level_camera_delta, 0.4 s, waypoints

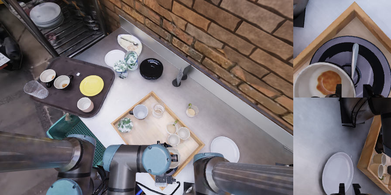R 534 603 -40, -71 67 20, -65 -74 19, 14. L 75 697 -6, 15 99 1, -99 15 1, 34. Camera 766, 0 92 40, 100 0 0

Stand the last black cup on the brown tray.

R500500500500500500501 L500500500500500500466
